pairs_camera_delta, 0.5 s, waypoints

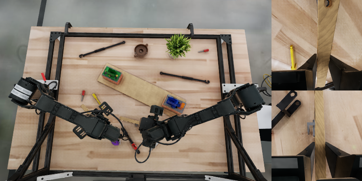R 45 167 866, -48 7 87, 26 -94 22, 16. L -209 128 857, -27 -2 96, -73 66 -19, 18. Camera 913, 0 -23 -97

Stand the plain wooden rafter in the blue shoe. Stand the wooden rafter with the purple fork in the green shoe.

R: position x=+10 y=-25 z=-76 rotation rx=+1.3 ry=-12.3 rz=+2.6 grip=-16 | L: position x=+6 y=-6 z=-49 rotation rx=+5.8 ry=+14.5 rz=-13.6 grip=-18
